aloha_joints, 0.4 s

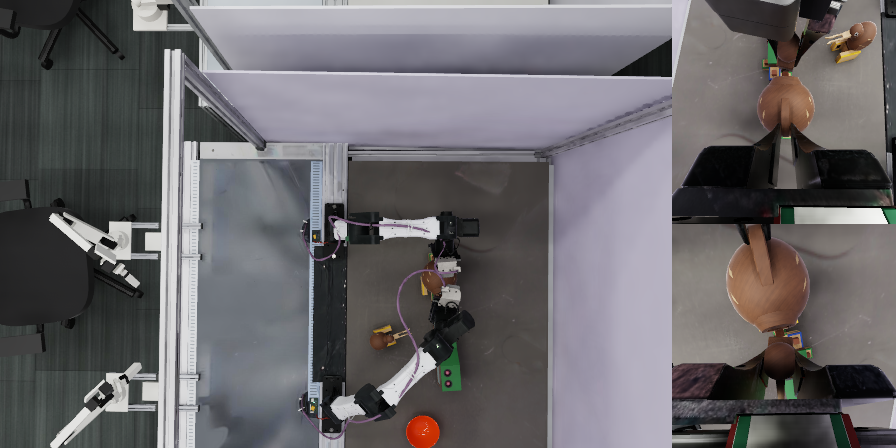R joints 42 123 114 -50 -20 -36, 360 67 137, 12 58 -80, 99 -12 5, 29. L joints 1 103 88 -70 56 84, 354 195 169, 7 -83 -55, -100 -9 0, 13. Camera 56 289 2009, -3 2 -100, 100 1 -3
[0.022, 1.790, 1.540, -1.213, 0.981, 1.463, 0.14, 0.741, 2.140, 1.991, -0.873, -0.345, -0.636, 0.33]

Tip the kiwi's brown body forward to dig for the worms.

[0.022, 1.790, 1.540, -1.213, 0.981, 1.463, 0.00, 0.743, 2.153, 1.998, -0.870, -0.358, -0.638, 0.00]
